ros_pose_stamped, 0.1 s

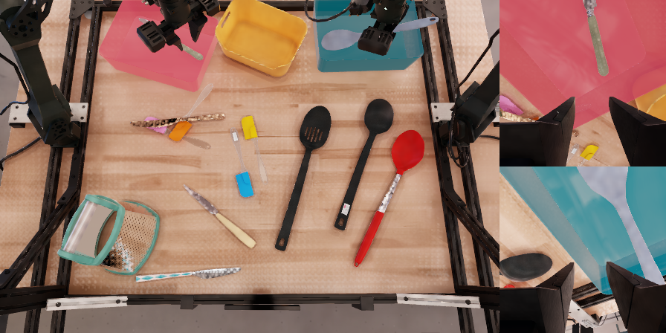R 200 -284 112, -9 -21 -97, 88 -47 2, 31. L 196 170 104, -9 -4 -100, 62 -79 -2, 33. Camera -300 27 831, 27 0 -96, 0 -100 0
right_pose: {position: {x: 0.1998, y: -0.2844, z: 0.1116}, orientation: {x: 0.852, y: 0.511, z: -0.093, w: 0.068}}
right_gripper: {position: 0.0312}
left_pose: {position: {x: 0.1960, y: 0.1699, z: 0.1043}, orientation: {x: 0.944, y: 0.326, z: -0.048, w: 0.005}}
left_gripper: {position: 0.0331}

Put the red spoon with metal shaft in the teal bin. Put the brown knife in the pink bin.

right_pose: {position: {x: 0.1271, y: -0.2882, z: 0.1093}, orientation: {x: 0.926, y: 0.366, z: -0.087, w: 0.046}}
right_gripper: {position: 0.0320}
left_pose: {position: {x: 0.1729, y: 0.1655, z: 0.1118}, orientation: {x: 0.993, y: 0.115, z: -0.034, w: 0.002}}
left_gripper: {position: 0.0329}
